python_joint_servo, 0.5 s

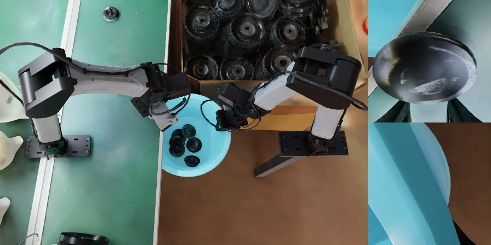R joints 65 108 31 5 -15 53, 81 -121 -84, -11 38 -92, 23 -89 -39, 17. L joints -72 109 69 -55 -14 69, 136 117 18, 21 16 -96, -61 79 0, 35. Camera -206 7 924, 29 0 -96, -1 -100 0
right.servo_j([1.135, 1.889, 0.544, 0.082, -0.263, 0.921])
right.gripper.move(0.017)
left.servo_j([-1.260, 1.905, 1.209, -0.967, -0.250, 1.212])
left.gripper.move(0.035)

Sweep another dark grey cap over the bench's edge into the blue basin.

right.gripper.move(0.000)
left.servo_j([-1.521, 2.090, 1.510, -1.152, -0.218, 0.886])
left.gripper.move(0.034)
